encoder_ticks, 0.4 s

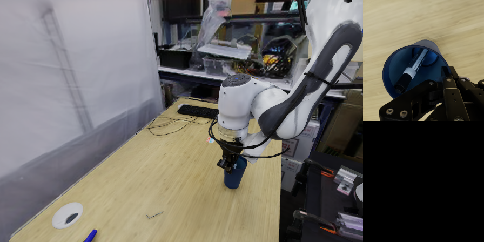R joints 3 14 16 -141 -20 152 43, 438 146 110, -3 -10 -99, 15 98 -10, 3. Camera 309 627 599, 49 -70 -51, -83 -56 -2
2077,2212,2229,443,1824,3774,2537,3

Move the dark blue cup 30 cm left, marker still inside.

2089,2210,2219,435,1810,3787,2556,0
